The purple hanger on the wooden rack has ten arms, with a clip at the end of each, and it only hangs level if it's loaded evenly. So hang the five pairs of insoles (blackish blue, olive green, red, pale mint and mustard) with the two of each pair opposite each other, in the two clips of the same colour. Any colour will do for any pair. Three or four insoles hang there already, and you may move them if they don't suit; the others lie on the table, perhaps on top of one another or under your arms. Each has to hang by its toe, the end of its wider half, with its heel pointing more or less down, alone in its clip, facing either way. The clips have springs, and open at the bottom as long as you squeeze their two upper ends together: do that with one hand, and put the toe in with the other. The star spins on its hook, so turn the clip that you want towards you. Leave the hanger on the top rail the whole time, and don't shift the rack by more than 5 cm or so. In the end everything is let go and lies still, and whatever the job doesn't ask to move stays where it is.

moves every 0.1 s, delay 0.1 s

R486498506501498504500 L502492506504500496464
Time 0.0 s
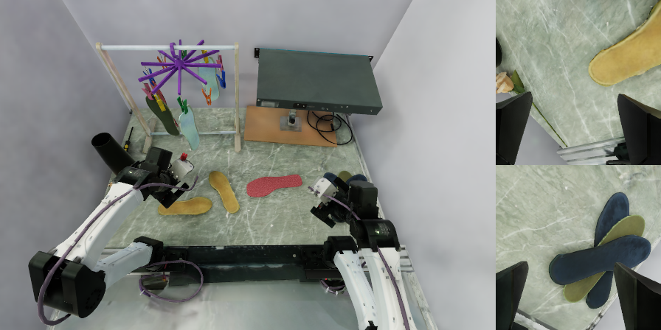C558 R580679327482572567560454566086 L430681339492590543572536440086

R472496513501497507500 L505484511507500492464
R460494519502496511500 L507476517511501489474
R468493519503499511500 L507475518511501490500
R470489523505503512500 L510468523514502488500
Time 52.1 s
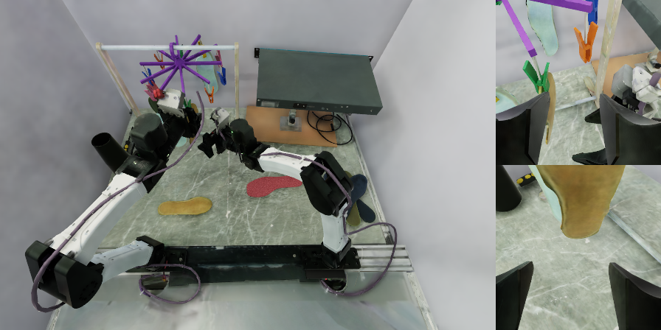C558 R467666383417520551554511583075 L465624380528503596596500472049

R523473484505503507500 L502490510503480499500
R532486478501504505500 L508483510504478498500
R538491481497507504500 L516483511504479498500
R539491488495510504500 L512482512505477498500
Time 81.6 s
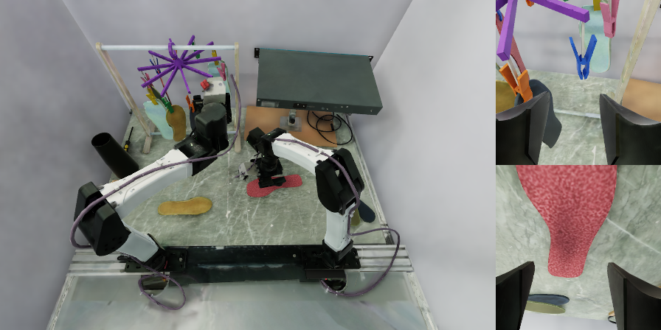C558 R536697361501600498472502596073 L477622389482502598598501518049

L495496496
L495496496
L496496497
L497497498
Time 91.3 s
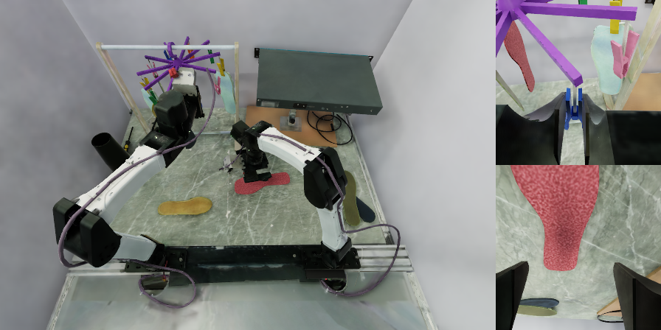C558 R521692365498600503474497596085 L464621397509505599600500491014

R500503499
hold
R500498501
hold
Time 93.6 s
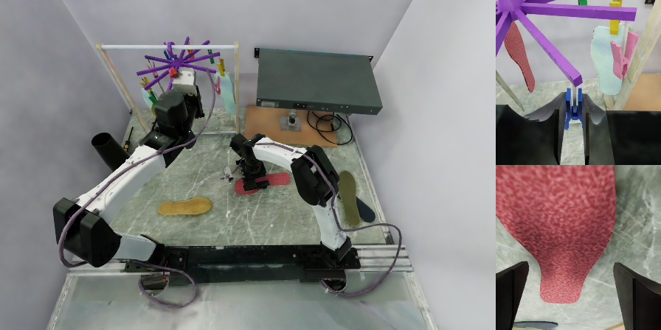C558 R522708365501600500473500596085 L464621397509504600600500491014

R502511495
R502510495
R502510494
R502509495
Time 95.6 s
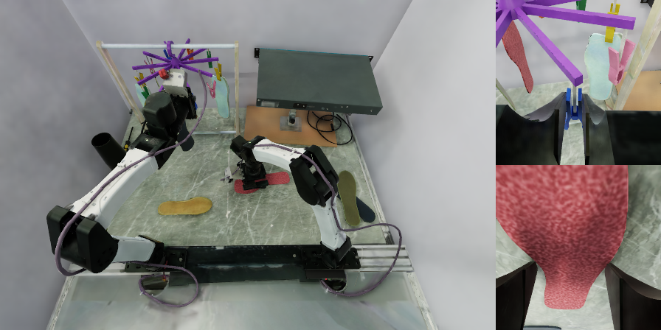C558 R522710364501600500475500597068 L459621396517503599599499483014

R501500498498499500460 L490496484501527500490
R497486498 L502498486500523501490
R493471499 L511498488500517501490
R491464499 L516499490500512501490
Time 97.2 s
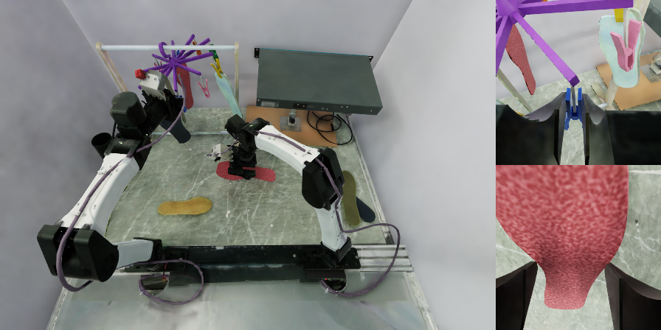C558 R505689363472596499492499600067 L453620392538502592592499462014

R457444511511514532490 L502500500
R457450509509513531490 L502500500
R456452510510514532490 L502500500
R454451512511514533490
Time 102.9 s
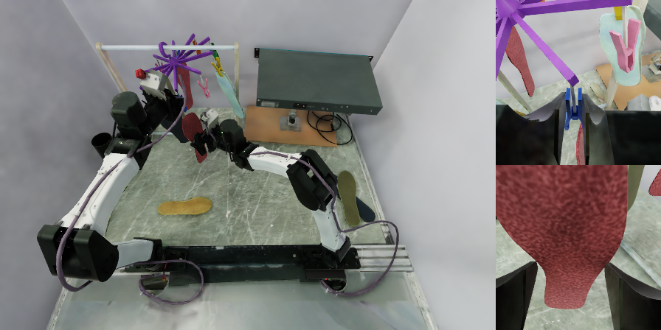C558 R457668389416516552553503585067 L453619392539502592592499461014

R500475500
R500467500
R499461500
R500471500
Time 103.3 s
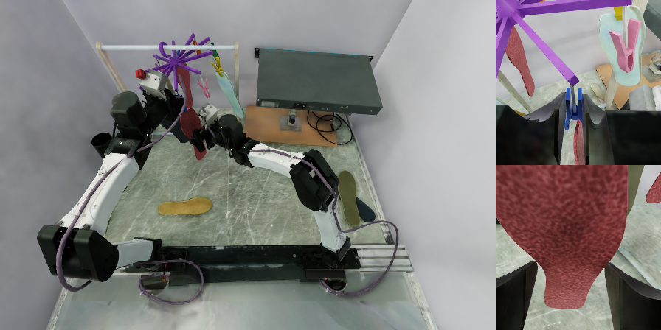C558 R456662389416516552553503585067 L453619392539502592592499461014

R501485499
R502499499
R501498500
R500497500
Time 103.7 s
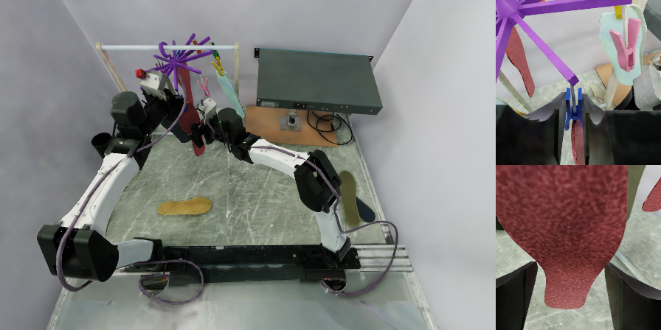C558 R456657389416517552553503585067 L453619392539502592592499461014

R500496500
R500496500
R500497500
R500498500
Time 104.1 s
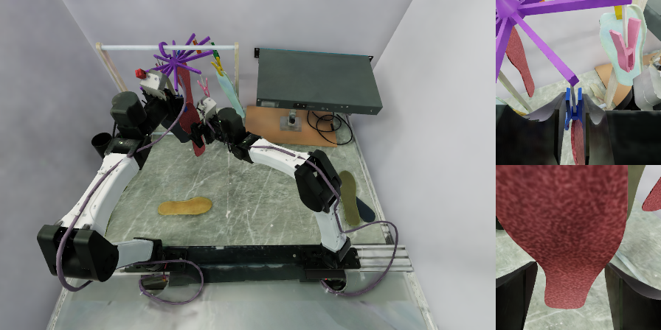C558 R456657389416517552553503585067 L453619392539502592592499461014

hold
hold
R500499500501500501516 L499501500500500500536
R500499500501500501516 L499501500500500500536
R500499500501500501515 L499501501500500500532
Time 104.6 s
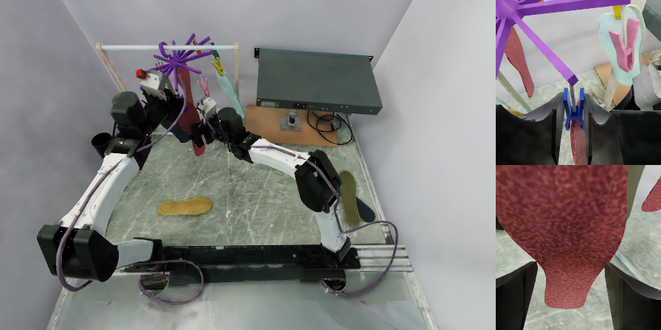C558 R456656389416517552553503585074 L454619391540502591591499460032

L496500502
L494500502500497500500
R500504500 L494499502501497500500
R500505500 L494499501501497500500
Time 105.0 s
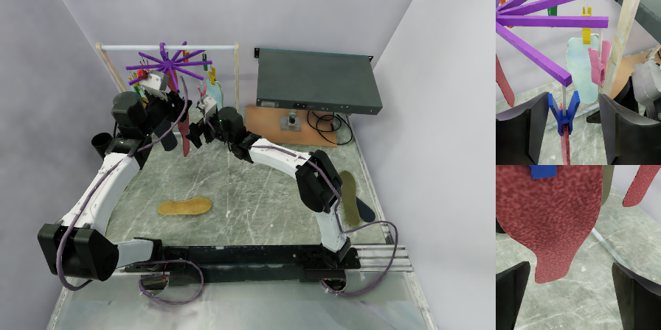C558 R456655389416515552553502585082 L455620391542502591591499458049

R500506500 L495499501
R500507499 L496499501
R500507499 L491499487
R500507499 L486499472
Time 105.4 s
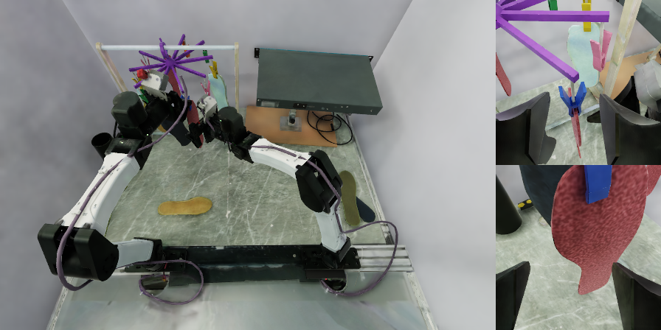C558 R456654389416514552553502585082 L454620391541502591591499459049

R501507500 L482499461
R501506500 L489498460501493499500
R501505500 L502501466500488499500
R510505489 L513510483497484499500
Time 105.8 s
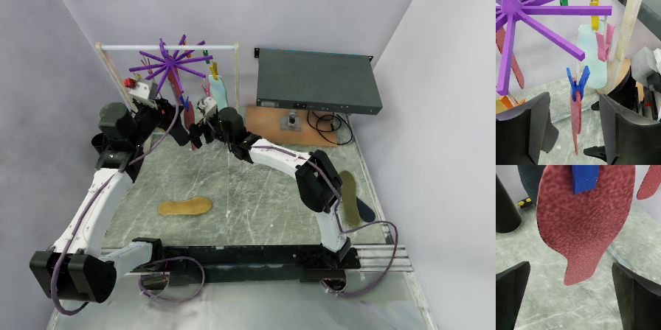C558 R456655389416515552553502585082 L450617382537498593593501463049

R520506478 L516516498495482499500
R529505469 L509517509494478500500
R532493470500501501500 L506516513494476500500
R532485472501502503500 L508509513496475500500
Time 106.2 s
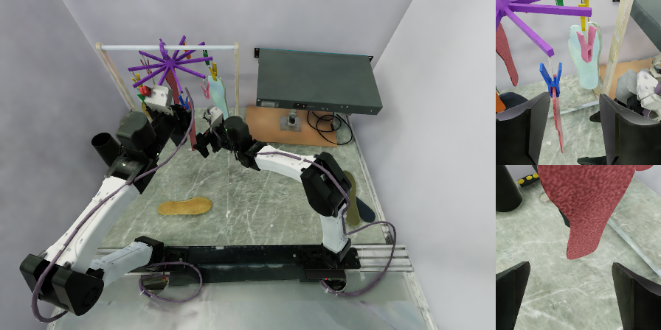C558 R464663382417521551553504585082 L459619379526500596596500474049

R532487475500503502500 L508499512499476499500
R536496480497505500500 L508489512502476498500
R539504485493506498500 L507484513503476498500
R542509489490508496500 L509483513504476497500
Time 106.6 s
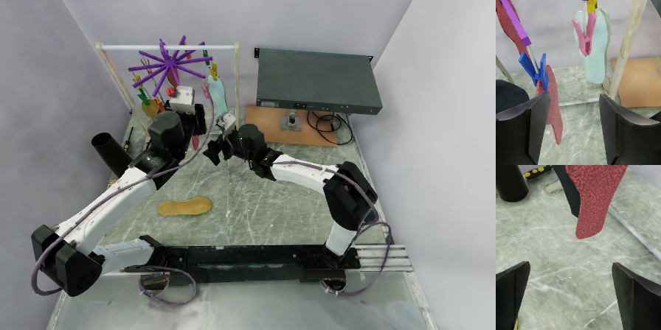C558 R474659373417520552554504584082 L465623382508505599600502491049

R545514492487509494500 L510484514504477497500
R549518493485510492500 L510486513503477497500
R549522492483510491500 L510487513503477497500
R550526490482509490500 L505488508503483497500
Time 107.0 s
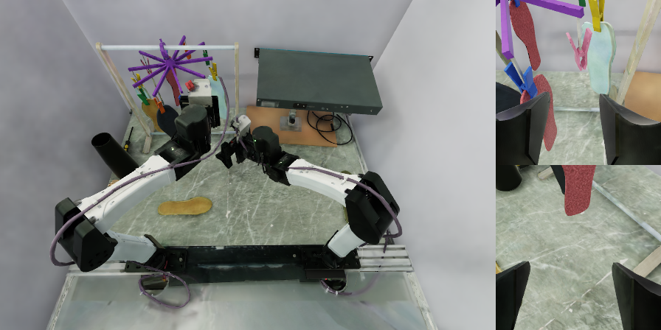C558 R487659370422526556560508580082 L472621387489504599599503510049

R550528489481509489500 L499491503503488497500
R550529488481509489500 L493492499502493498500
R550530486480509489500 L495491499502496497500
R550530484480508490500 L497492500502498498500
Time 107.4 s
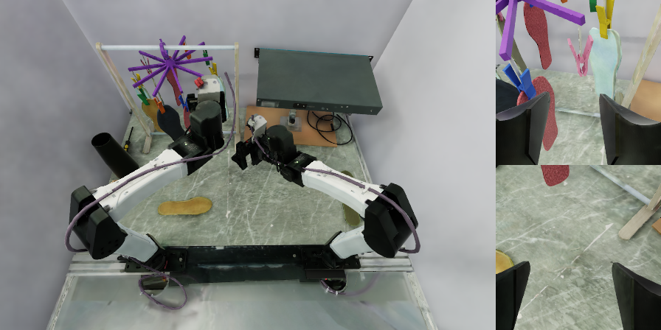C558 R502661368429538560568513572082 L473620388479503598598503521049

R550530484480508490500 L499492500
R550530483480508490500 L500493500
R549529481480507490500 L500495500
R548529480479507490500 L500498500
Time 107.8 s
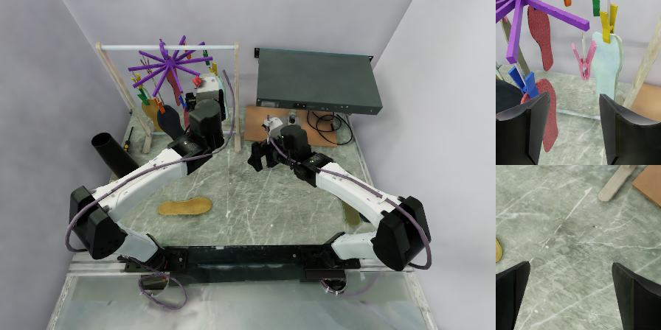C558 R515664366437549561575516565082 L472619388477502597597501523049

R548529479479506490500
R548529478479506490500
R548528477479506491500
R548526476480505491500
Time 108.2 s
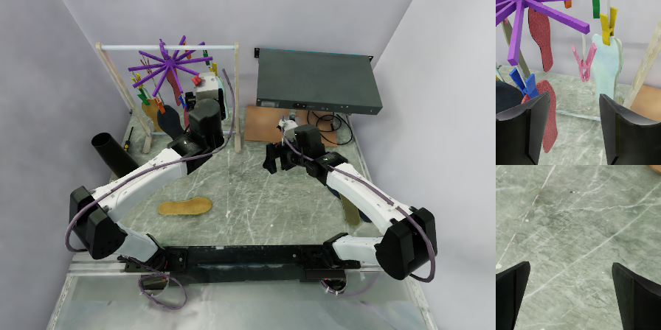C558 R531669363448562559583519553082 L472618388477501597597501523049

R547525476480504491500
R546525476480504491500
R546524475480503491500
R545521476480503491500
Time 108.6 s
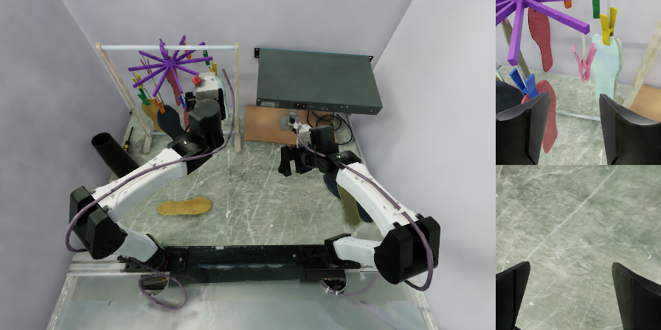C558 R546674359458573554589520542082 L472618388477501597597500523049

R545518477481503492500
R544516478481503493500
R543514479481503493500
R543514480481503493500
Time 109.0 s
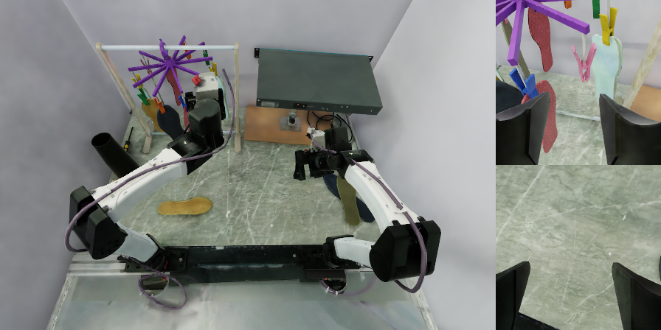C558 R561679355469583546593518532082 L472618388477501597597500523049

R542515480481503494500
R543515479481503494500
R544514479480504493500
R544514480480504493500
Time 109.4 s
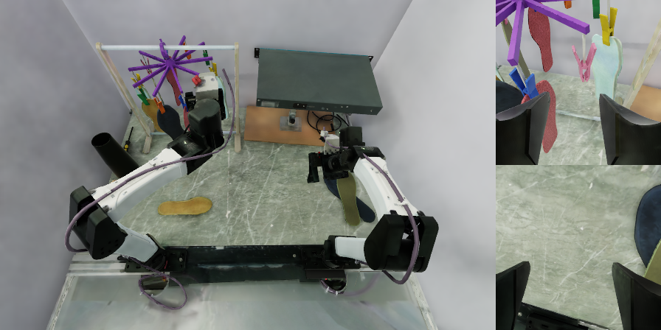C558 R575682351477590537596516522082 L472618388477501597597500523049

R545514480480504493500
R545515479480504493500
R544517478480504493500
R543518479480504493500
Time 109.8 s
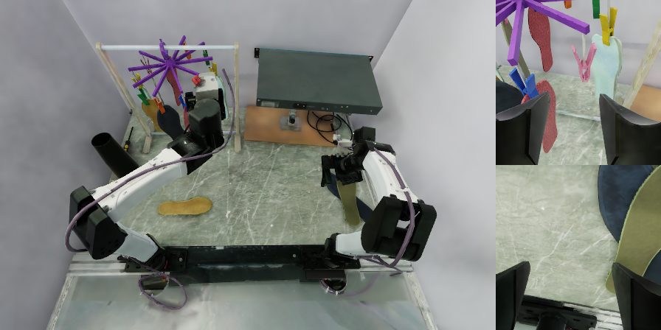C558 R589686348486595527599511512082 L472618388477501597597500523049

R540518480481504494500
R530514483484502496500
R524512485485502497500
R519511486486501497500
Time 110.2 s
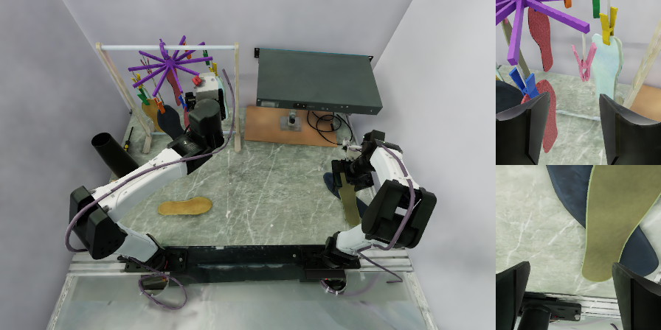C558 R601691344493599516600506505082 L472618388477501597597501523049

R518512487487502498500
R516512487487502499500
R514510488489501499500
R511508490490501499500
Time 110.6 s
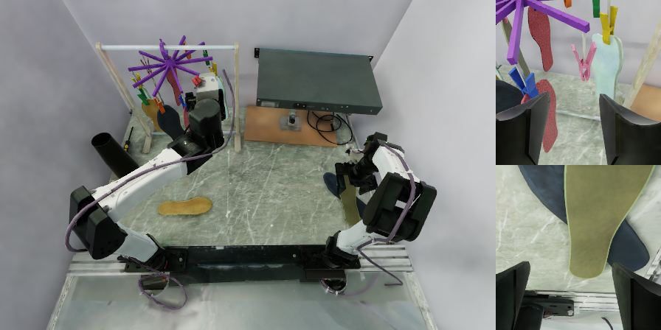C558 R606694342497600509600503502082 L472618388477501597597501523049

R510506492491500500500
R509506492491501500500
R509507493491501500500
R509507493492501500500
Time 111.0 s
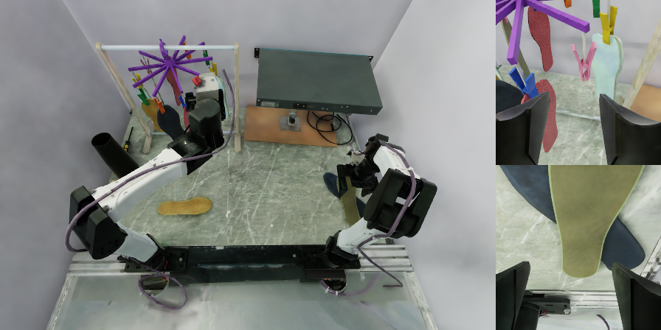C558 R608696341498600506600502500082 L472618388477501597597501523049

R507505494493500501500
R505503494493500501500
R502502494494499501500
R501501494494499502500
